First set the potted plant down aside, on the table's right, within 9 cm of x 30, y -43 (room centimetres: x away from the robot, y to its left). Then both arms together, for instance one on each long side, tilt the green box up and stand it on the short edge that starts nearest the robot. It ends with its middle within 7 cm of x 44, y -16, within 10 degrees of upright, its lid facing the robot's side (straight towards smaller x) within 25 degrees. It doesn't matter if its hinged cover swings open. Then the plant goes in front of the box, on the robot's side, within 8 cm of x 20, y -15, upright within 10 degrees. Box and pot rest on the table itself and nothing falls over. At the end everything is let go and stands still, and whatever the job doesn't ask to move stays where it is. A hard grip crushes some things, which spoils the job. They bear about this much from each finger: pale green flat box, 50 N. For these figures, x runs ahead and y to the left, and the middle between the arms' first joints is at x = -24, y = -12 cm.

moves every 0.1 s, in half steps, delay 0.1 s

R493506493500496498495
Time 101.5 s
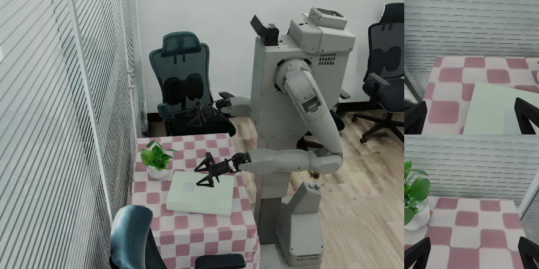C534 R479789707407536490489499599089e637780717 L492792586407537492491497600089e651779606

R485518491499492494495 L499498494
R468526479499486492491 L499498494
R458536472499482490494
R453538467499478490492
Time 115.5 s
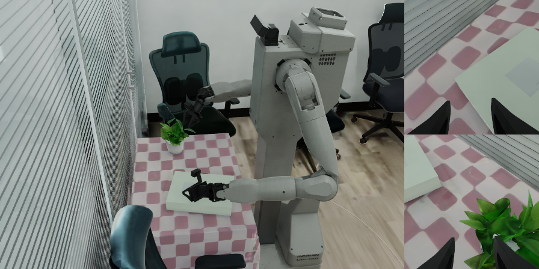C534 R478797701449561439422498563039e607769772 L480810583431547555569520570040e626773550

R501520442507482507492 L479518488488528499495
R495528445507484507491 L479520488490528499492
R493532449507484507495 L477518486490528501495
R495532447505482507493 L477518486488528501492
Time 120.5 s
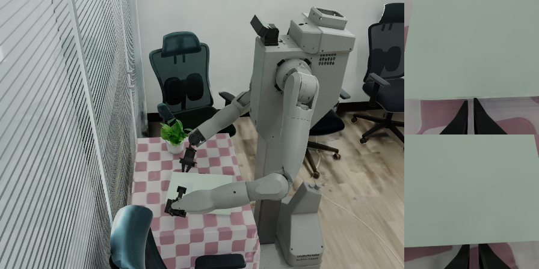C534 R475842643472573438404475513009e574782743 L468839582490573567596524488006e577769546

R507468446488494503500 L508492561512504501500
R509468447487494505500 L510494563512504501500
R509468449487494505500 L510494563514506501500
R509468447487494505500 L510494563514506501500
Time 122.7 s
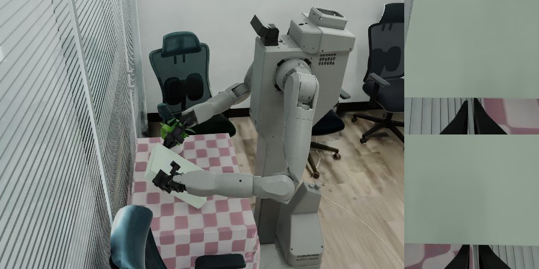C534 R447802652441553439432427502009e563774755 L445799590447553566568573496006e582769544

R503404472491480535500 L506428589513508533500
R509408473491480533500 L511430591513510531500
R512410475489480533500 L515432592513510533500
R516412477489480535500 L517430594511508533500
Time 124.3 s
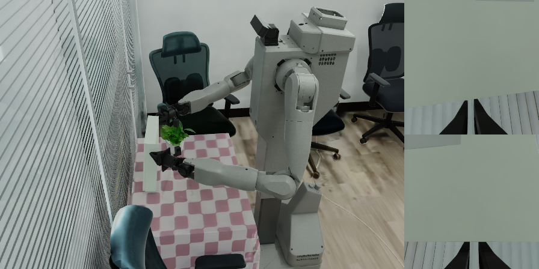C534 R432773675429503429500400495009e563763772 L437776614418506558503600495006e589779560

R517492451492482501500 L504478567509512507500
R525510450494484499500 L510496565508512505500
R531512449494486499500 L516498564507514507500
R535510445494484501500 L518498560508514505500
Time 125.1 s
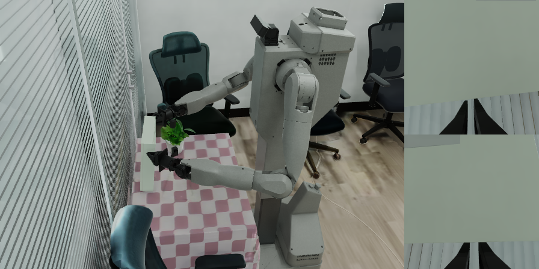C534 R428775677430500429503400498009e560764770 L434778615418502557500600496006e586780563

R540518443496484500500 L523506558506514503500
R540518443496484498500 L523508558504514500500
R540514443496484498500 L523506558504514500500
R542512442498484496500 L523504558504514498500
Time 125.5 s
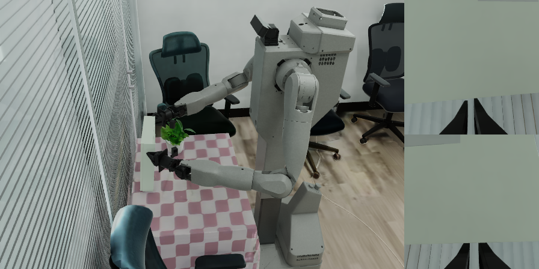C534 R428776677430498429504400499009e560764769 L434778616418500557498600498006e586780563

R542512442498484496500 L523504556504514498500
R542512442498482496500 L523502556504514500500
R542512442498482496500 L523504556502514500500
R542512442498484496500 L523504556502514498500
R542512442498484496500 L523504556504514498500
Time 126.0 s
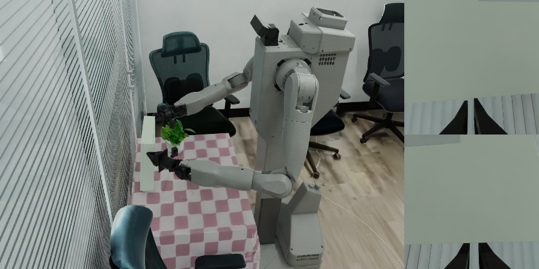C534 R428776677430498429504400499009e560764769 L434778616418499557498600499006e586780563

R542512442498484496500 L523502558504514498500
R536510441499484494500 L519502556502514496500
R532510441499484492500 L513502555503514494500
R522508440499484490500 L503498555503514492500
R516504437497484488500 L497496554505514490500
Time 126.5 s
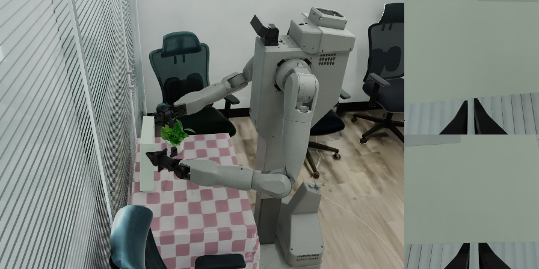C534 R426776677430500429502400498009e559764769 L433778616418501557500600498006e584780563

R518502441497482490500 L499496554505514492500
R524502442497482492500 L505496551504514496500
R524502460496484496500 L510496539506514499500
R518502476496484498500 L509496527506512501500
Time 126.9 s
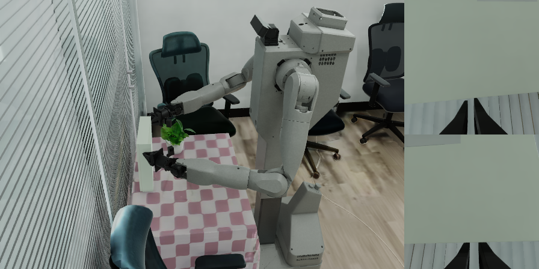C534 R423776677430504428497400498009e557764768 L429778615419505558505600498006e581779564

R513504493496486498500 L509496513504510500500
R505504509498488498500 L506498499502508500500
R509502527498492498500 L514498479502506500500
R512500543 L522498462
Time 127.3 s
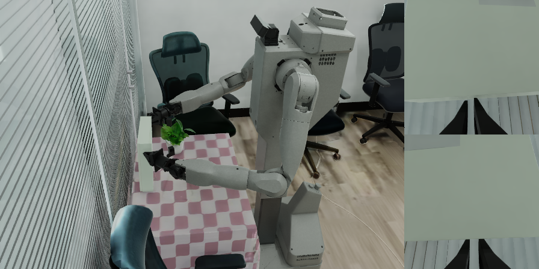C534 R424777678435503424496400499009e556763769 L430778616422505563505600499006e581779563

R523502554493504491500 L534496455502500500508
R535506560490510483500 L545496450500498500508
R543508556486512477500 L554502461500500498514
R547518555485512472500 L557500469500502498510
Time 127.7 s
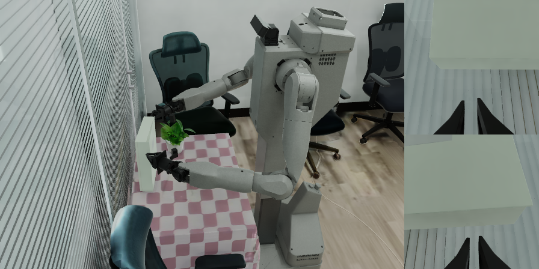C534 R429777686434504425487401505009e562761775 L436775608422503563504600500015e586777557

R549518557483514470505 L557498469500502500515
R549518555485514470505 L555496467500500500510
R547516555485514472507 L554496465502498500514
R547516557485514470505 L555496467502500500510
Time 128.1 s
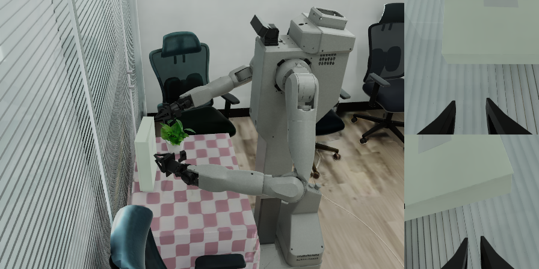C534 R437780697428509431469407520014e573758782 L446775603423504563504600500033e596776551

R547516557485514470507 L553498471500500498520
R549514555485514470505 L549498470500500498515
R547516555485514470507 L532498481500500500526
R549518551485512470505 L517502492500500500519
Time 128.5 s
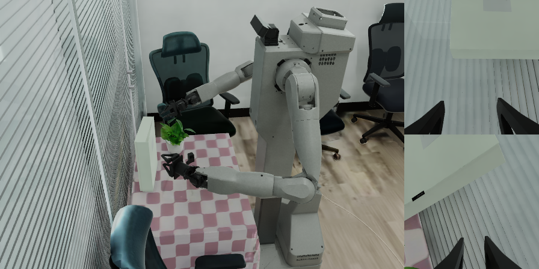C534 R445782708424517437453419535022e583753789 L455774597423504563505600500057e604773546

R549518553483514470507 L506500499500500500528
R549516553485514470500 L504496500502500500519
R551518553485512470506 L502494500502500500510
R551518551485512470500
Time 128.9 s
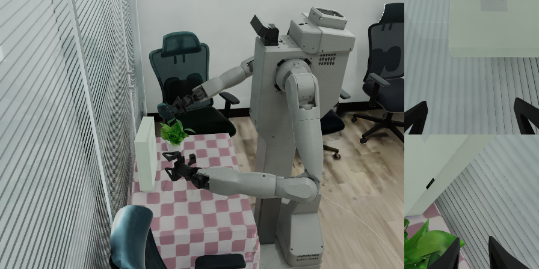C534 R453784718422524442443435550030e592746796 L456774596423504563505600499088e606772545

R549518553485514470506 L502496500
R552520549485514470505
R550522547485512468506
R550524547483512468500
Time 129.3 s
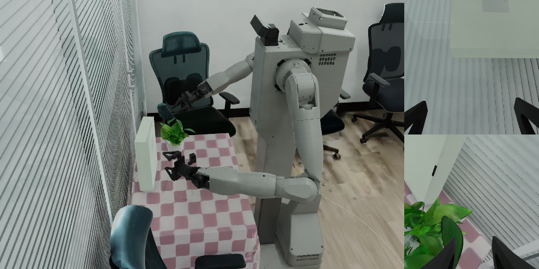C534 R462786729422533447437455563037e599739801 L456774596423504563505600500089e606772545

R537536534485512470500
R526552519485514470500
R516564502483514468500
R504566500481516470500
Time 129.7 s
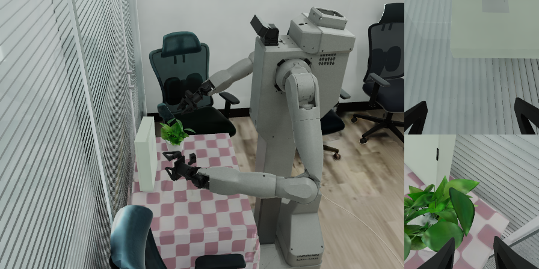C534 R468794735426544449436476573039e604736802 L457774596423504563505600500089e606772545

R496564498481516472500
R492554499482514476500
R494534499489508485500
R494526499491508487500
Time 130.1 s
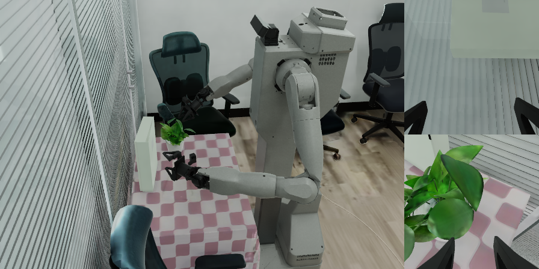C534 R469807735430552451441497581039e604744797 L457774596423504563505600500089e606772545

R496528498491508487500
R496528500491508487500
R500526498493506489500
R500520498495504491500
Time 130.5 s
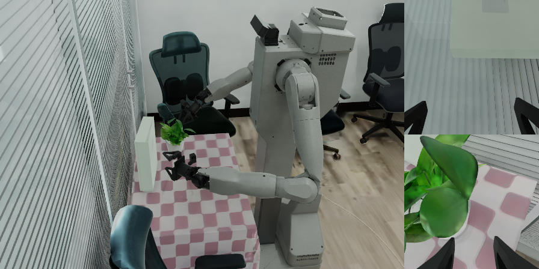C534 R468812735432555451445506583039e603748794 L457774596423504563505600500089e606772545

R498508500
R498506500496502496500
R500510500497504494500
R500514500497504494500
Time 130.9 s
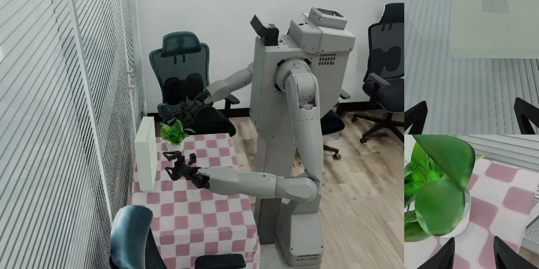C534 R468815735434557451447510584039e603750793 L457774596423504563505600500089e606772545

R500516498495504493500
R498512500496504496500
R498506500
hold
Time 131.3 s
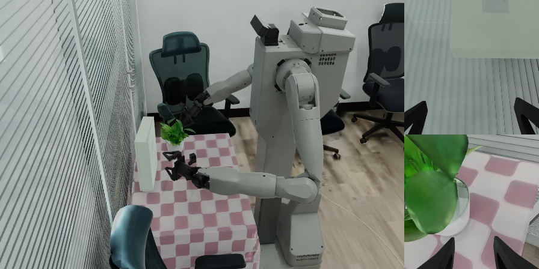C534 R468817735435558451449514585039e603751791 L457774596423504563505600500089e606772545

hold
hold
R493502493
R483504484
R469508471
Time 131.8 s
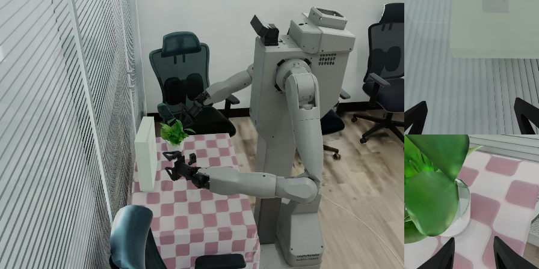C534 R468818734435558451449515585039e602753790 L457774596423504563505600500089e606772545

R458508460
R448508455
R446504455
R451508465
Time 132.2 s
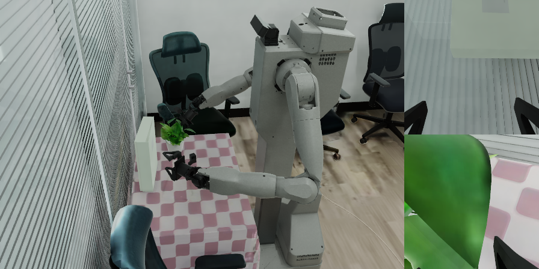C534 R461821726435558450449516585039e596759785 L457774596423504563505600500089e606772545

R456512472
R468520481
R475526486
R483520490
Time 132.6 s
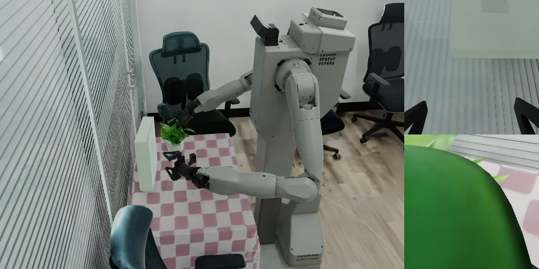C534 R453824721435558451449515585039e589764779 L457774596423504563505600500089e606772545

R486516495
R494506495500500500460
R498504498500500500460
R502506500500500498475
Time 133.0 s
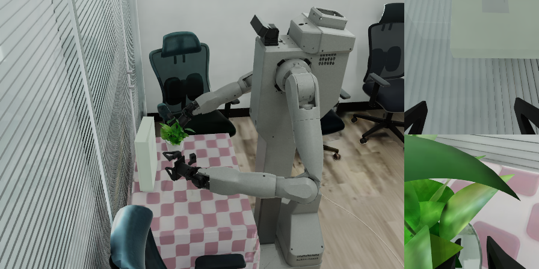C534 R451826719434557450449515585017e587766777 L457774596423504563505600500089e606772545

R502508502502500498493
R504508500502500498494
R504508500500500498494
R504488500498500496494
R504468500494500495494
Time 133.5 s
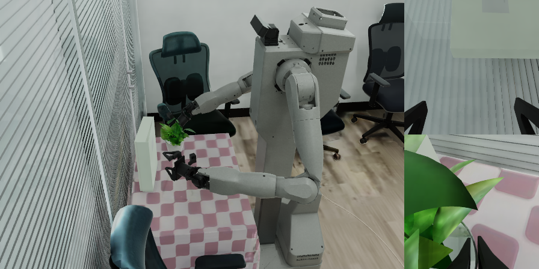C534 R450825720434557450450516585007e587766777 L457774596423504563505600500089e606772545

R504446500490498495494
R500428496486498495494
R490436499490498501494
R480448498495500510494
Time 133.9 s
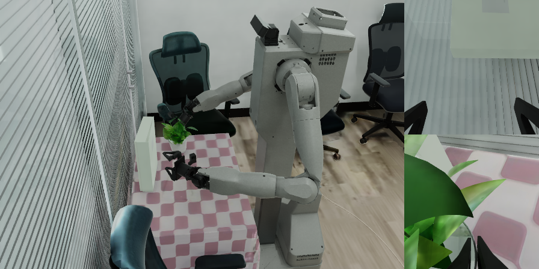C534 R455823720440561449451523584006e589765778 L457774596423504563505600500089e606772545

R484468496495500508494
R491476493495498506494
R489474493495498506494
R489474493495498506494
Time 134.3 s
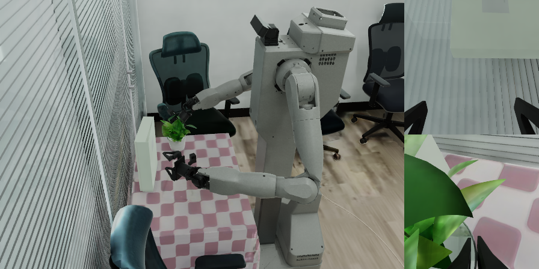C534 R454820720439560449451522584006e589764779 L457774596423504563505600500089e606772545

R488478495
R492482497
R496490502
R498496502
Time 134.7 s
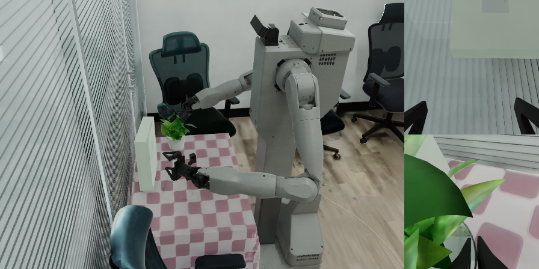C534 R452818719438558447450523584006e588764779 L457774596423504563505600500089e606772545

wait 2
R505500488
R510500477
R522502456
R532508441
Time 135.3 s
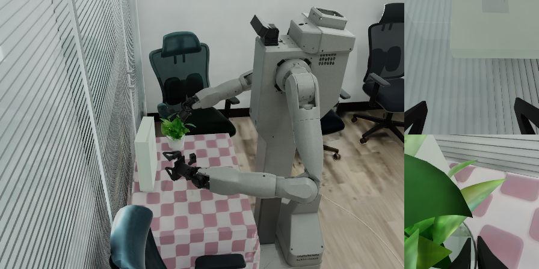C534 R453816718437558448450522584006e589764778 L457774596423504563505600500089e606772545

R541510430
R539510429
R538508433
R534506437
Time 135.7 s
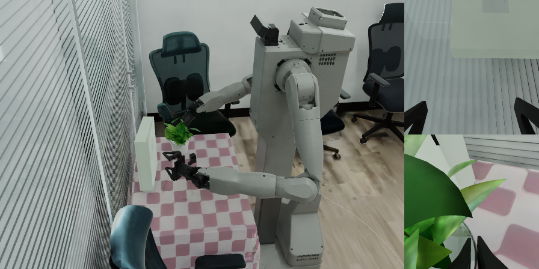C534 R459817706438558447450523584006e592768775 L457774596423504563505600500089e606772545

R534504435
R534506433
R536506433
R534504433
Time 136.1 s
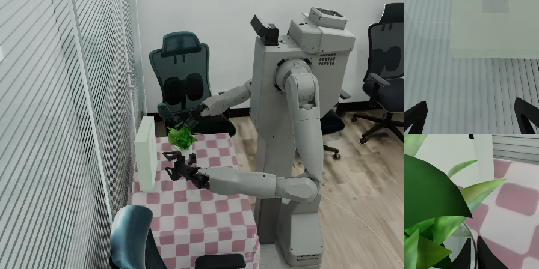C534 R465817694438558447450522584006e596771770 L457774596423504563505600500089e606772545

R534504435
R534504435
R534504433
R536504433
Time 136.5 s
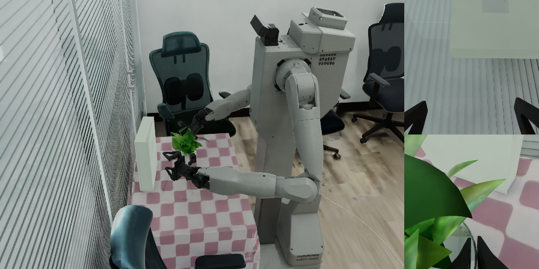C534 R471818682438558447450522584006e599775764 L457774596423504563505600500089e606772545

R534506433
R534508435
R532518441
R527522448
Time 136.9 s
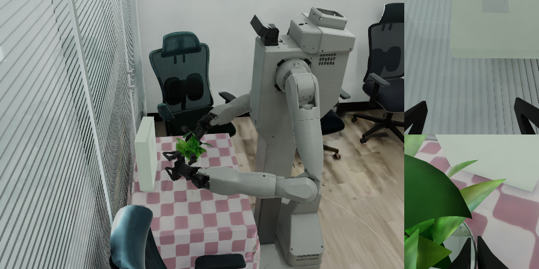C534 R477819671438558447450522584006e602778758 L457774596423504563505600500089e606772545

R520520462
R512522475
R507524485
R509526487
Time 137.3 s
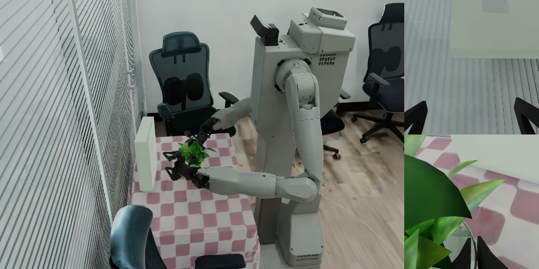C534 R480822664438557447450523583006e604780754 L457774596423504563505600500089e606772545

R509522485
R507514487
R505514488
R505516492
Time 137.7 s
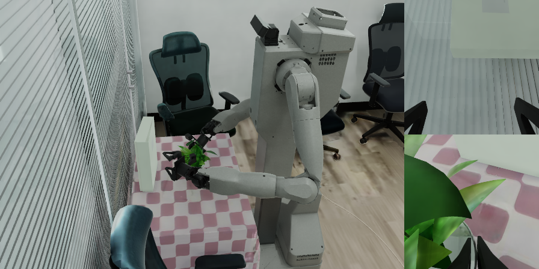C534 R481826663438558447450523583006e604780752 L457774596423504563505600500089e606772545

R507520493
R507518493
R507514495
R506514497
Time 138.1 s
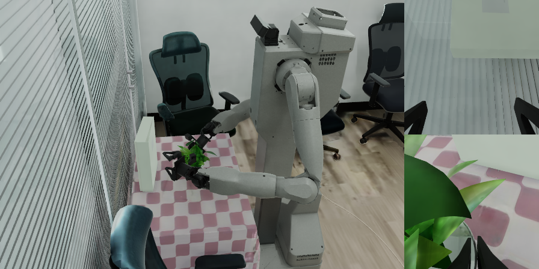C534 R480826663437556447450523583006e604781752 L457774596423504563505600500089e606772545

R508512497502500498535
R508510497502500498535
R506510499502502498527
R506510501502500498507
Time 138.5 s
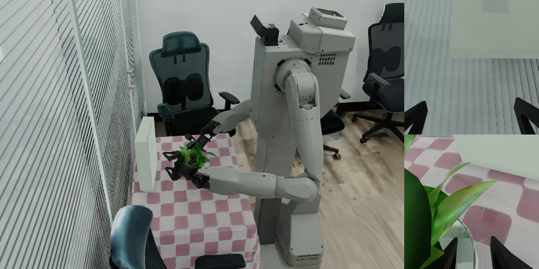C534 R480825662437555446450524583036e604781751 L457774596423504563505600500089e606772545

R506510503
R506510503
R506510505
R506508503
R504504502
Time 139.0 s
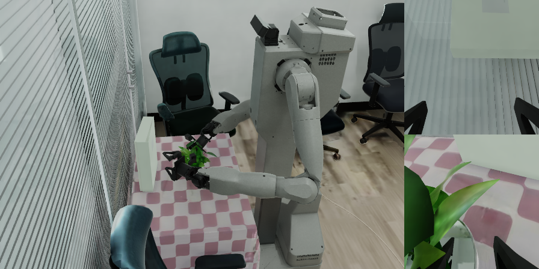C534 R480825661437556446450524583039e604781751 L457774596423504563505600500089e606772545

R502504500
hold
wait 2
R506488505
R511478507
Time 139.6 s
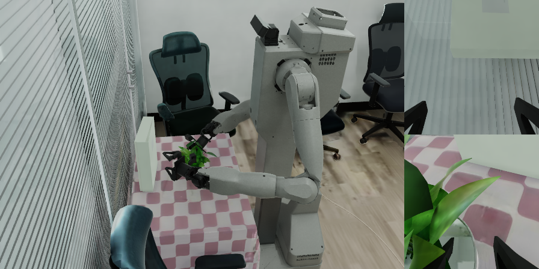C534 R480826661437556446450523583039e605781751 L457774596423504563505600500089e606772545

R521454516
R523438528
R522422544
R523420550
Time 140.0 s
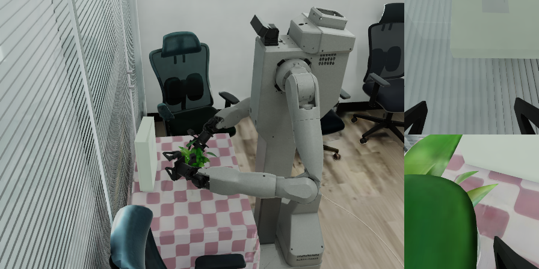C534 R484817665437556446450523583039e608778755 L457774596423504563505600500089e606772545

R525418555500500500528
R527420557500500500528
R531422555500500500538
R533424553500498500524
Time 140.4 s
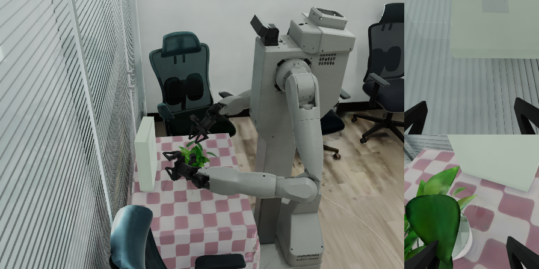C534 R488801676437556447450523584071e614773764 L457774596423504563505600500089e606772545

R530440541500498498512e517458556
R523456530e507462551
R513478515
R506490505
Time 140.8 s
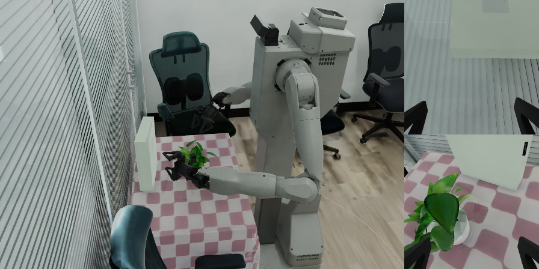C534 R493790684437557447450523584088e617766773 L457774596423504563505600500089e606772545

R502496498
hold
R500496498
R500496498
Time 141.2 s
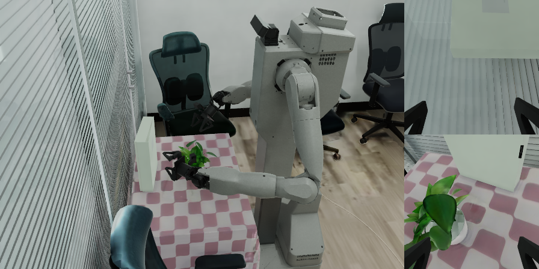C534 R492789685437557447450523584088e617765774 L457774596423504563505600500089e606772545

hold
hold
hold
hold
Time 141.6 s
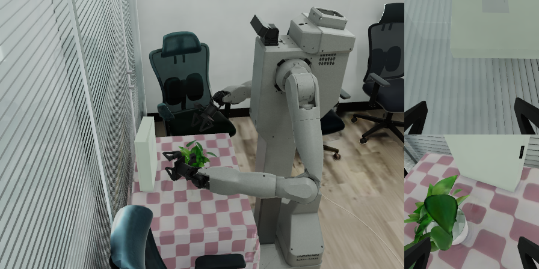C534 R493789685437557447450523584088e617765774 L457774596423504563505600500089e606772545

hold
hold
hold
hold
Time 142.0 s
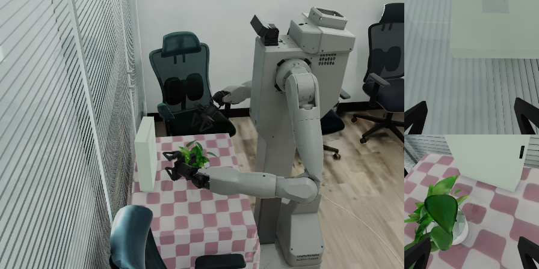C534 R493789685437557447450523584088e617765774 L457774596423504563505600500089e606772545

hold
hold
hold
hold
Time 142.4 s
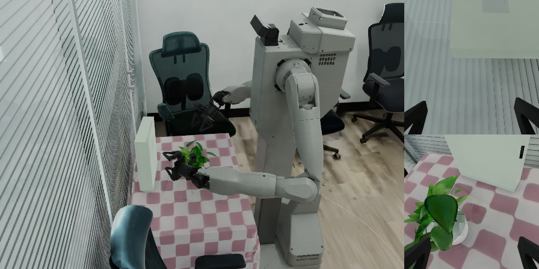C534 R493789685437557447450523584088e617765774 L457774596423504563505600500089e606772545

done
